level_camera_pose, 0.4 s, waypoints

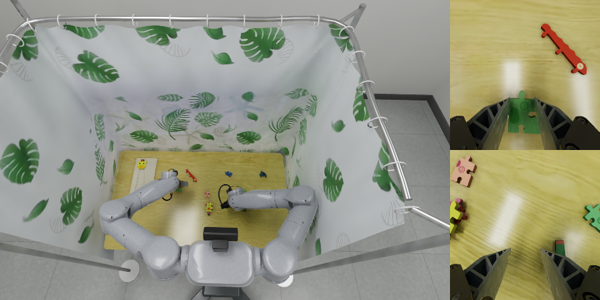R 39 1361 427, -10 97 22, 92 1 40, 35. L -277 1361 534, -1 95 30, 100 0 1, 29. Camera 1407, 0 87 50, 100 0 0
R510840357490597522592501540035 L431840384499595530600500501029

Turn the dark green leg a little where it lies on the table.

R526845357486597520583500556034 L431840384499595530600500501022
